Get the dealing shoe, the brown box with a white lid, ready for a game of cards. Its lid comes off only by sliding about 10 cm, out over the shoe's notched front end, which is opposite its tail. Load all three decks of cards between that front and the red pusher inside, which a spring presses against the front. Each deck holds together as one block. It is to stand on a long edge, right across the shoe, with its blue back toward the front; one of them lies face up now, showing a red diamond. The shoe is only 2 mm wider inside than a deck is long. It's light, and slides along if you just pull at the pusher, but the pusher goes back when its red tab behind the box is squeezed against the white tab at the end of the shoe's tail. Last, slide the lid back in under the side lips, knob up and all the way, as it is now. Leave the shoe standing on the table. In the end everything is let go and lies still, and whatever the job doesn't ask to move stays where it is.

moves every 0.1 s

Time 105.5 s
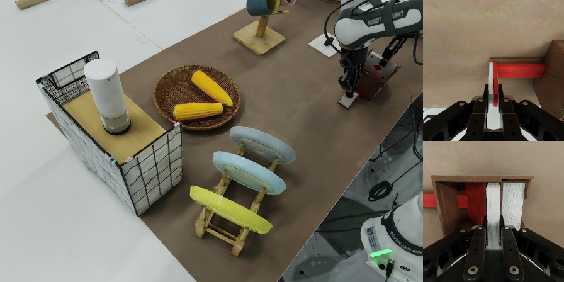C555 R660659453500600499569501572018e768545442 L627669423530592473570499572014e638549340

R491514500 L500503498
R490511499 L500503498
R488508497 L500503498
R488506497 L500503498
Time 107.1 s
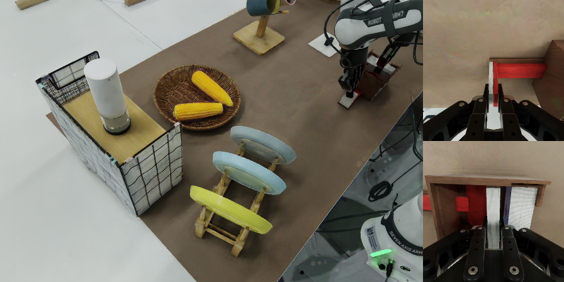C555 R658666452501600498567501574018e763545445 L627669423530592473570498572014e638549340

R491511502502502503490 L500503498
R492508502502502503490 L500503498
R492508502502502503490 L500503498
R492508502502502503490 L500503498
R492508502502502503490 L500503498
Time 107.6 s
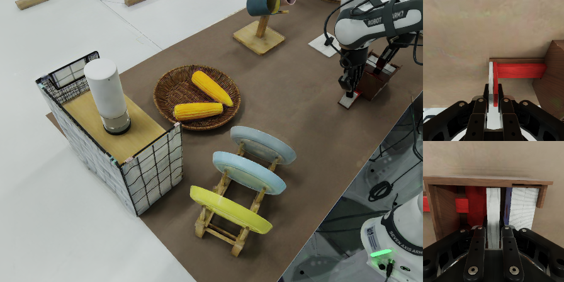C555 R658667452501600498568501574018e763545446 L627669423530592473570498572014e638549340

R492507502502501502490 L500503498
R492504502 L500503499
R493501502 L500503499
R494500501 L500503499
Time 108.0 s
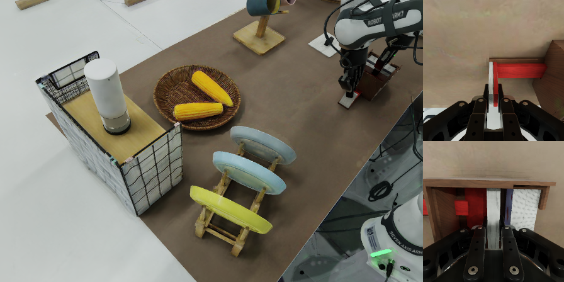C555 R658668452500600500568500573018e762545446 L627669423530592473570498572014e638549340

R494500501 L500503499
R494500501 L500503499
R494500501 L500503499
R494500501 L500503499
R494500501 L500503499
R494500501 L500503499
R494500501 L500503499
R494500501 L500503499
R494500501 L500503499
R494500501500500501514 L500503499
R493500500500500501508 L500503499
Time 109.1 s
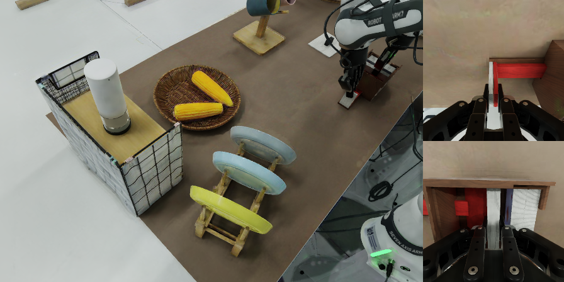C555 R657668452499600500568500573021e762545446 L627669423530592473570498572014e638549340

R493500500500500501508 L500503499
R495500499 L500503499
R499492501 L500503499
R500485499499498499500 L500503499
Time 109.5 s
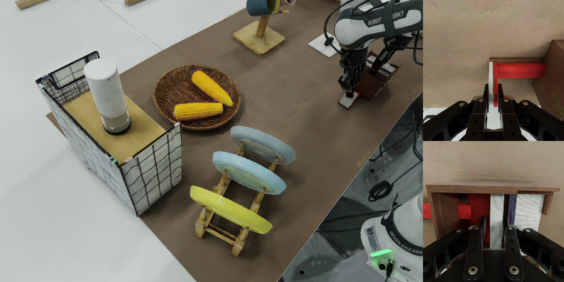C555 R656668452498600500568501573026e761545447 L627669423530592473570498572014e638549340

R500473498500497499500 L500503499
R501463498500495499500 L500503499
R499452504500490499500 L504503502498499500514
R499445509500485499500 L507503506
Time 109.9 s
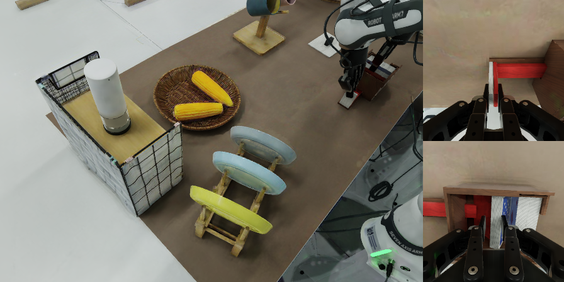C555 R653662452497600501565501576026e762545446 L627669423530592473570498572019e638549340

R500455521499480498500 L508503507498499500512
R500467529499475498500 L507502508
R498481535498472497505 L504501508499499501511
R497490537499471497505 L504501509499499501512
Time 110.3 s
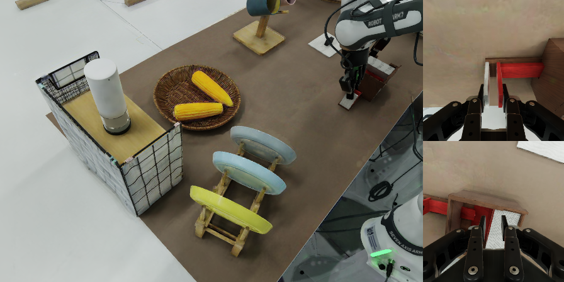C555 R649653461496600501547501588028e763545447 L628669422531591472570498572033e638549340

R494496537499470496507 L504501509499499501512
R492500537499470496500 L501499510
R490501537499469496500 L499496513
R489502537499469496500 L498495513
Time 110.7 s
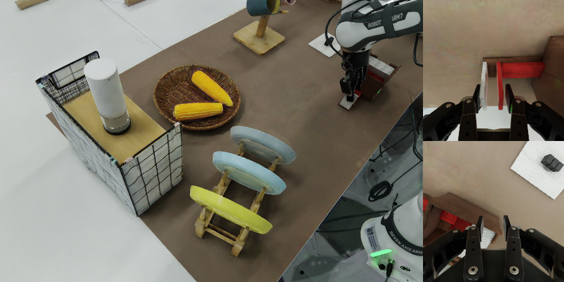C555 R645654473496600501521500598033e758545452 L629670422531591472570499571039e638549341

R488502537499469496500 L498495511
R488502537499469496500 L499497508
R487502537499469496506 L499498505
R487501537499469497506 L500499503
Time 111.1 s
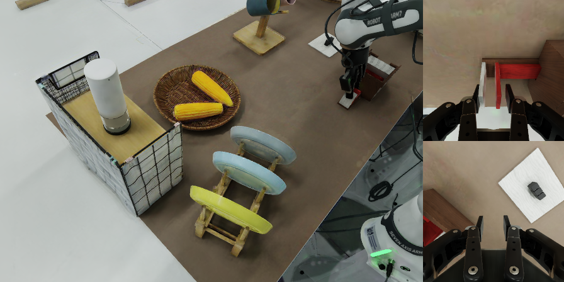C555 R640657485497600501492499600036e751547459 L629670425530591473569499573039e638549342

R488501536499469497508
R488501536499469496500
R488500537499469496505
R487500536499469496500 L501499498
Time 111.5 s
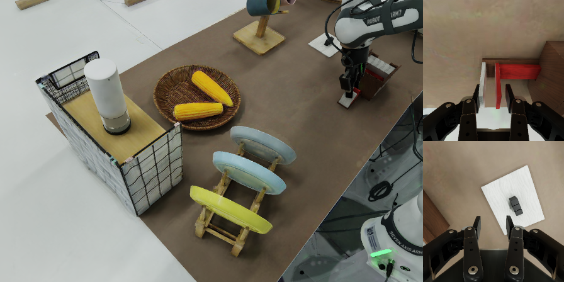C555 R635659497497600501465498594042e745550466 L629670425530591473569499573039e638549342

R492498525499477497500 L501499498
R493500522499479497500 L501499498
R495500518499479497500 L501499498
R496500517499479496500 L501499498
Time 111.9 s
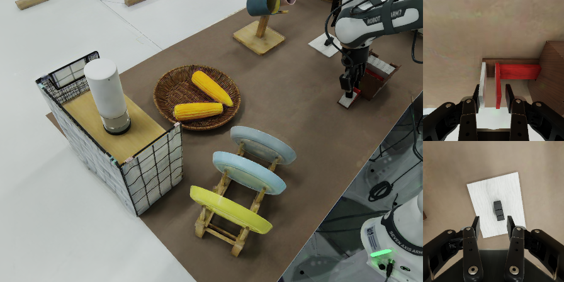C555 R632662504497600500447498585044e741553472 L629670425530591472569499572039e638549342

R499498512499484496500 L501499498
R501500507499488497500
R503501502499490497500
R505502500500491497500
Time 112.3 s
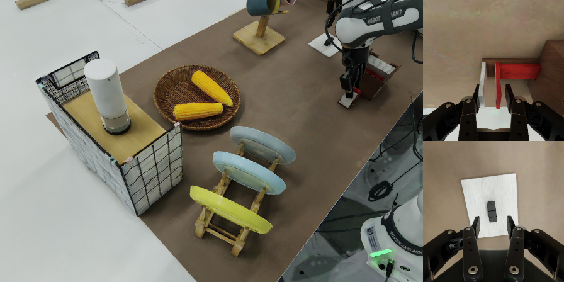C555 R630665507498600499440499580044e738555475 L629670425530591472569499572039e638549342

R505502499500491498500
R504501499500492498500
R503501499500492499500
R503502500500492499500
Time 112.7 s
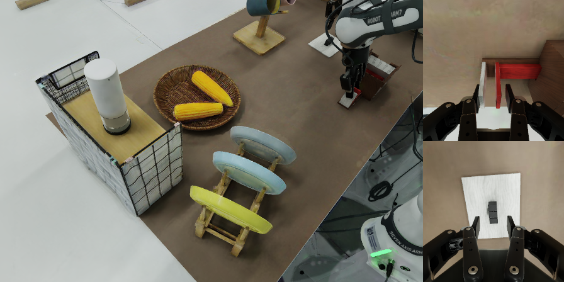C555 R631667507500600499436501577044e737556476 L629670425530591472569500572039e638549342

R502500500501493499500
R502497500501494499500
R502495499501495500500
R502493499500496500500
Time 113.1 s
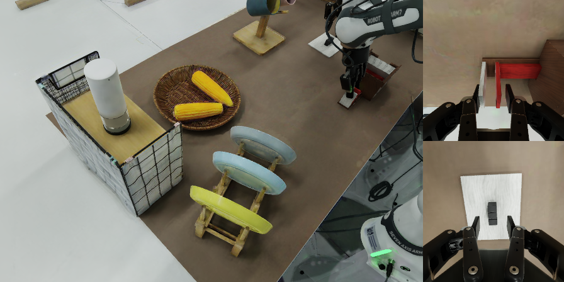C555 R631669507500600499435501576044e737556476 L629669425530591472569500572039e638549342

R502492499500496500500
R503492498500496500500
R503492498500497500500
R503493498
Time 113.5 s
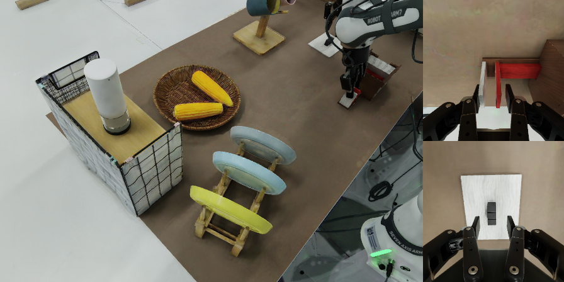C555 R631668508500600499433500574044e737556476 L629669425530591472569500572039e638549342

R504494498
R504495498
R504497497
R505499497
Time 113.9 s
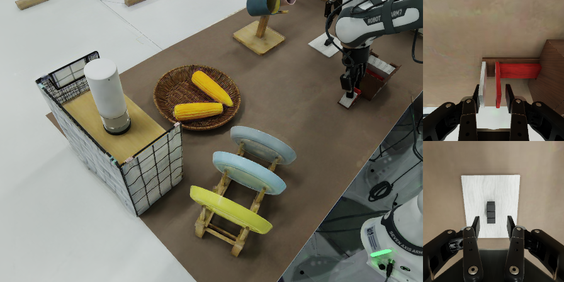C555 R630667508499600500432499573044e737556476 L629669425530591472569500572039e638549342

R505500497
R504501498
R503501499
hold
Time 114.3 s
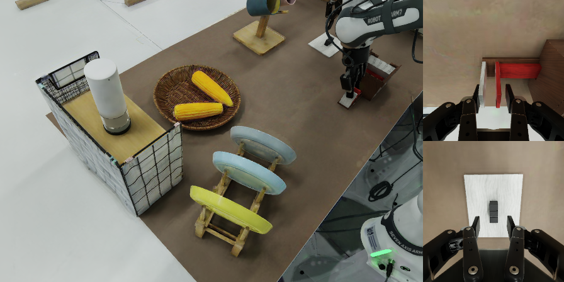C555 R631667507500600499432500574044e737555475 L629669425530591472569500572039e638549342

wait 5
R499506501
R499513501
R498519501
R496522501
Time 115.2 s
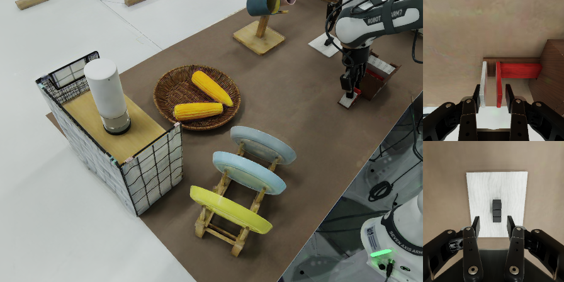C555 R633669507501600499432502574044e737556475 L629669425530591472569500572039e638549342

R493523502
R491523503
R490519504
R490518504
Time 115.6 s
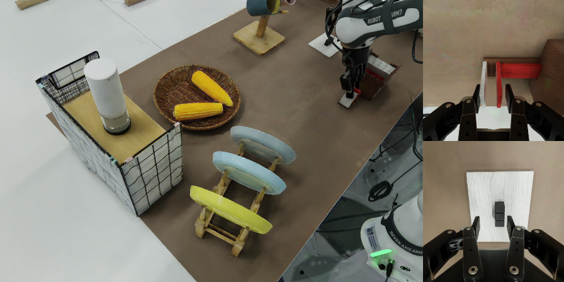C555 R634673506502600498433503574044e736556476 L629669425530591472569500572039e638549342

R490517504
R490517504
R490517505
R490515505
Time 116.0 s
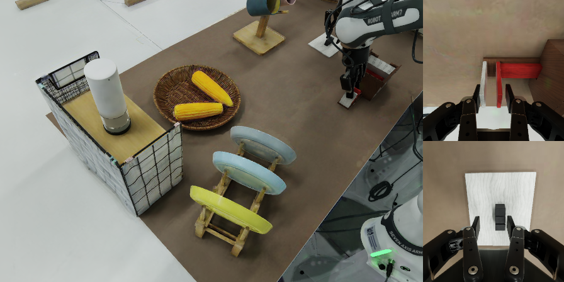C555 R634675506502600497433503574044e736557477 L629669425530591472569500572039e638549342

R490512505503499502500
R490510505503499502500
R490508505503500502500
R490508505502500502460
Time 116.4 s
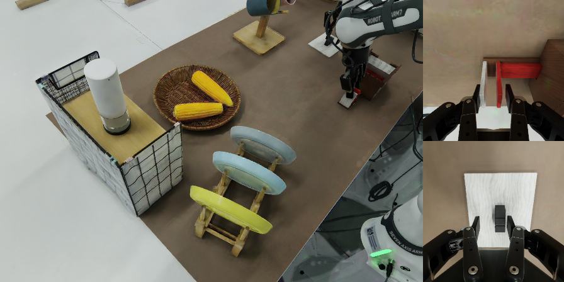C555 R633676506501600498432503573044e735557477 L629669425530591472569500572039e638549342

R491508505502500502460
R492508504502500501460
R494506503501501500473
R495504502501501500484
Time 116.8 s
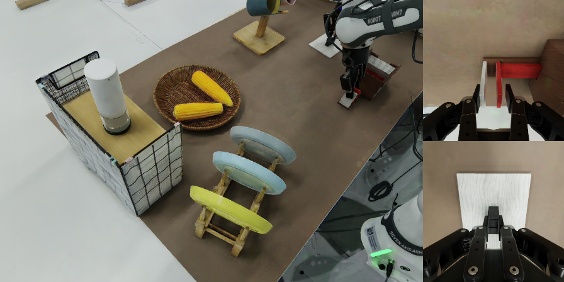C555 R632677507500600500431501573016e735558477 L629669425530591472569500572039e638549342

R495504502500501500484
R496504501500501500484
R496504501
R497504500
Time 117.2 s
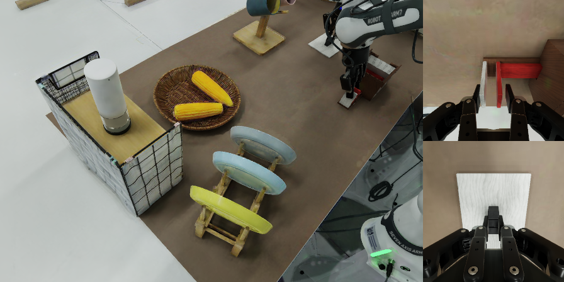C555 R632677507500600500432500573016e734558478 L629669425530591472569500572039e638549342

R498504500
R498504500
R498504500
R498504500
R498504500
R498504500
R498504500
R499504500
R499504499
R499498499
R499491499
R503476498499501500490
R507461496500502499490
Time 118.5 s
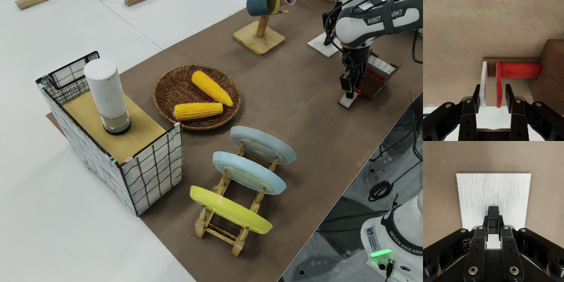C555 R631676508500600501432499573016e735558477 L629669425530591472569500572039e638549342

R525448489
R543439482500502498490
R560434474500502497490
R555449476
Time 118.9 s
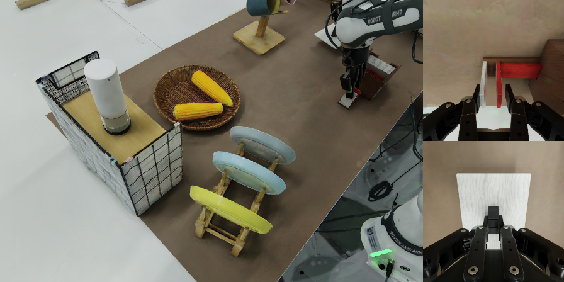C555 R636664506500600502435499576016e741553472 L629669425530591472569500572039e638549342

R562452474
R568455473499500498490
R557465478
R562461477
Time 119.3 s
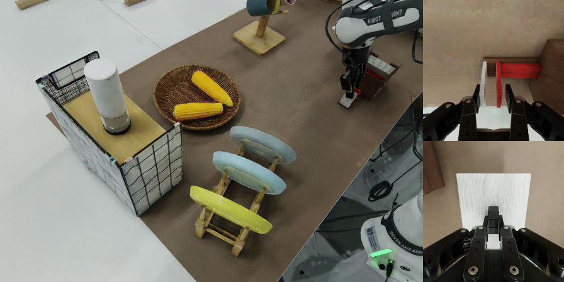C555 R648653501501600502436499577016e753547461 L629669425530591472569500572039e638549342

R563471475499499498490
R567479473
R567486474500499498490
R567495475
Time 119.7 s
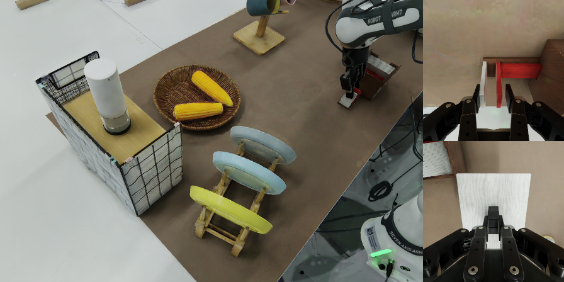C555 R661649496503600503437499577016e764544450 L629669425530591472569500572039e638549342

R566502476500500498490
R565507476
R550505480
R548506479
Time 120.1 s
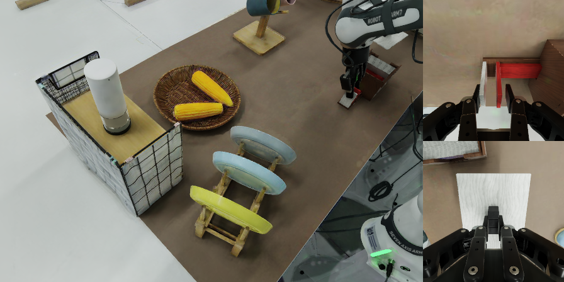C555 R674652491506600504438501578016e773545441 L629669425530591472569499572039e638549342

R545507479499499501490
R544508479
R538506482500500502490
R525503481
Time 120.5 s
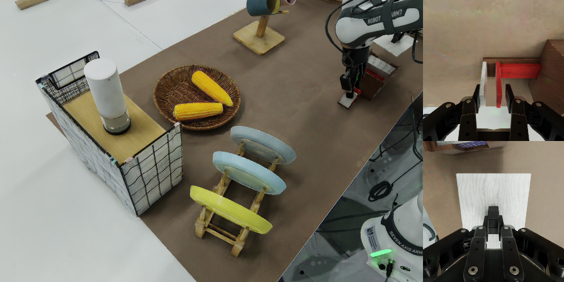C555 R683655487507600504438501578016e780546436 L629669425530591472569499572039e638549342

R514501480
R507500479499500502490
R505500482
R503500485
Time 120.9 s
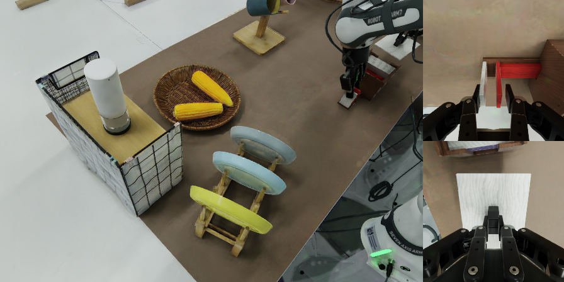C555 R684655483506600504437501578016e782546434 L629669425530591472569499572039e638549342

R502500486
R501500486
R500499486500502501490
R499499486
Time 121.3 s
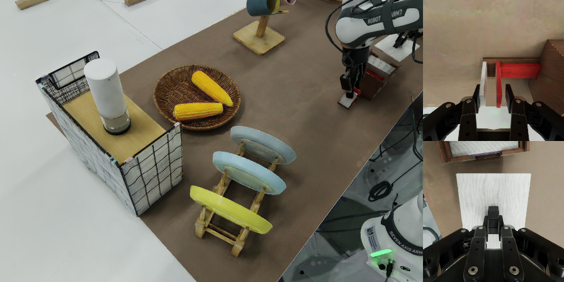C555 R683655481506600505437500578016e782546434 L629669425530591472569499572039e638549342

R499499488
R500499490
R501498492
R502498493
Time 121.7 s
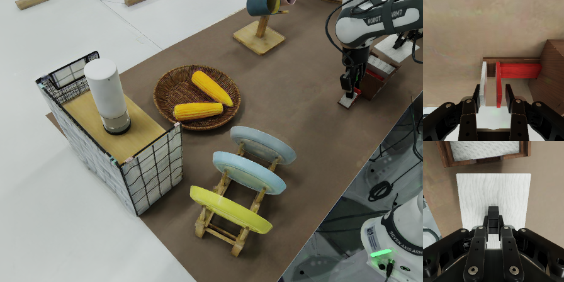C555 R682655479506600506437499578016e782547434 L629669425530591472569499572039e638549342

R502498493
R503498493
R503499493
R503498495
R504498498
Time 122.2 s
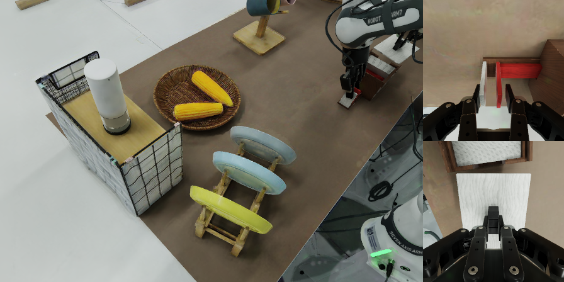C555 R681655478505600504438500578016e782547433 L629669425530591472569499572039e638549342

R505498500
R505498501
R506499501
R506500501
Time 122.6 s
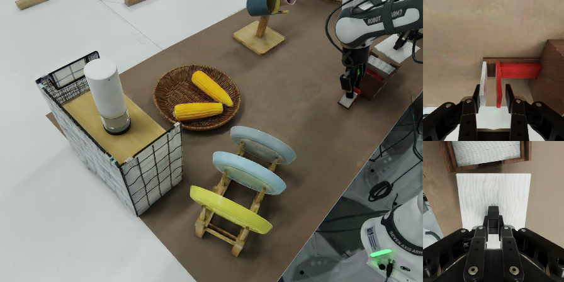C555 R682655478505600504438500579016e783547432 L629669425530591472569499572039e638549342

R504500500
R502501500
hold
hold
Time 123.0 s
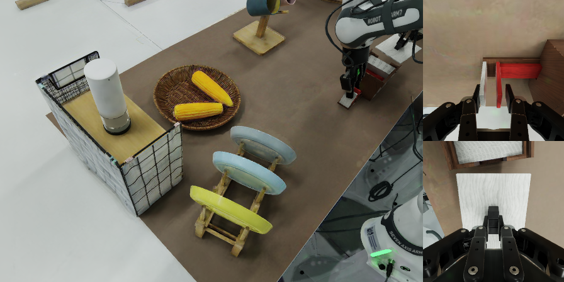C555 R683655478505600505439500579016e783547432 L629669425530591472569499572039e638549342

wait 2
R498500499
R496499498
R494499496
R492499494
R491499493
R491499492
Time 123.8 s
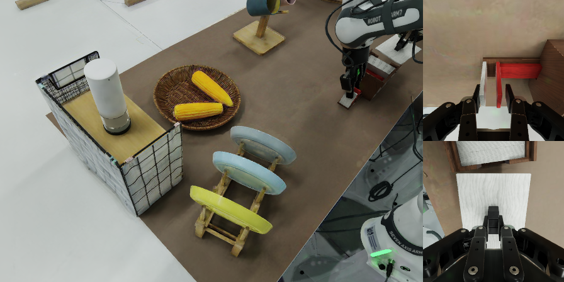C555 R682655476506600505438500578016e783547432 L629669425530591472569499572039e638549342

R492499492
R493499491
R492500490
R491501489500500500490
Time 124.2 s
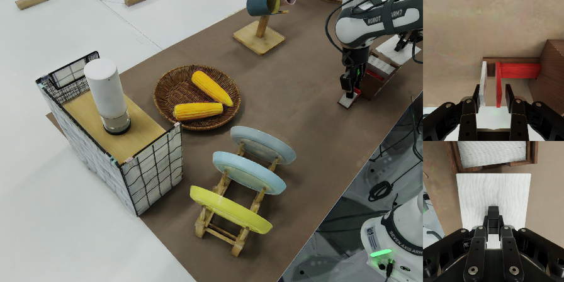C555 R682655476506600505437500578016e783547431 L629669425530591472569499572039e638549342

R487502487500497500490
R483503487499495500490
R479504487499493500490
R476505489499491500490
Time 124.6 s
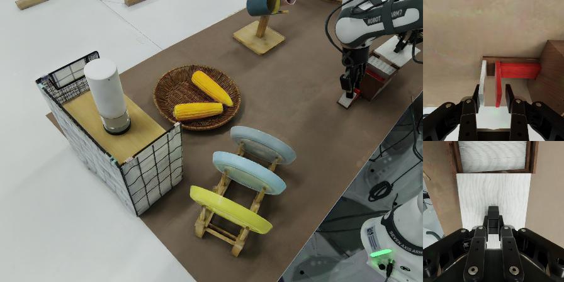C555 R680655473505600506435499576016e782547432 L629669425530591472569499572039e638549342

R476506490499490500490
R476506491499490500490
R477506492499493500490
R479505492500495500490
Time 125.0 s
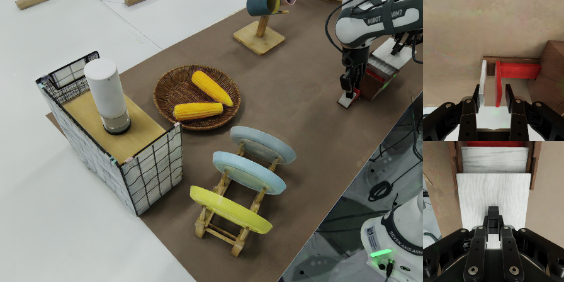C555 R676656470505600505430500572016e780546434 L629669425530591472569499572039e638549342

R480504492500496500490
R481504493500497501490
R482504493
R482504493500498502490
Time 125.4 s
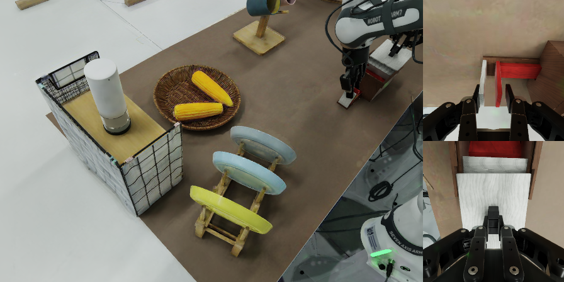C555 R674656469505600504429501570016e778546435 L629669425530591472569499572039e638549342

R482504492499499502490
R482504492499499503490
R484504493
R485503495
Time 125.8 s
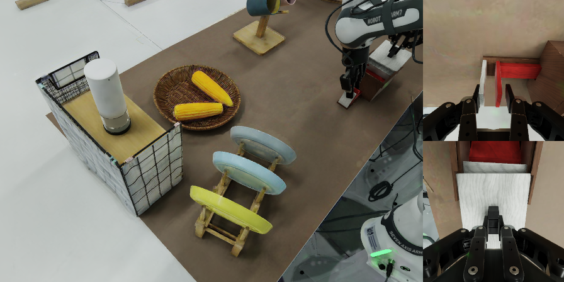C555 R673656468504600504428501569016e777546436 L629669425530591472569499572039e638549342

R486503495
R486503495
R486503495
R486503495
R486503495
R489502496
R494501500
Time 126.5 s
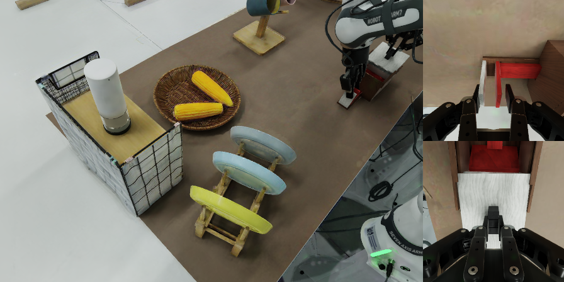C555 R669657466502600503428500569016e776545437 L629669425530591472569499572039e638549342

R498500502
R501500504
R502500505
R502500504
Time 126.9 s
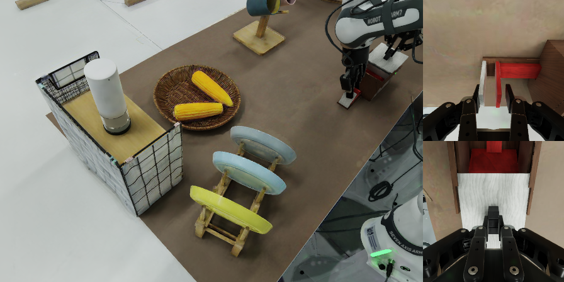C555 R669657465502600502428500569016e775545438 L629669425530591472569499572039e638549342

R502500504
R502500504
R503500504
R503500504
R503500503
R503500503
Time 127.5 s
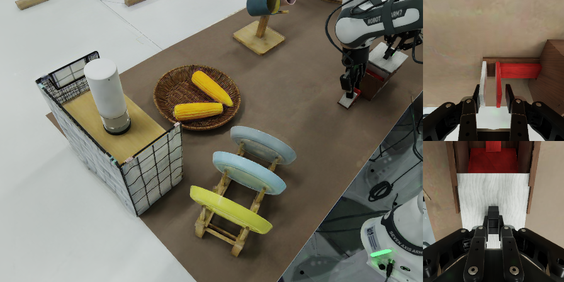C555 R669657466502600503428500569016e775545438 L629669425530591472569499572039e638549342

R502500502
R502500501
R502500501
R502500501
R502500501
R502500501
R502500501
R502500501
R502500501
R502500501
R499500498
R496500494
R491500490
R487500485499500500490
R482500480
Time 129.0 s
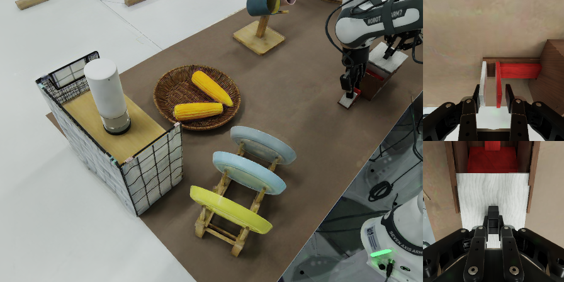C555 R669657466502600504428499570016e774545438 L629669425530591472569499572039e638549342

R478500476
R475500473
R474501473497499501490
R473501472497499501490
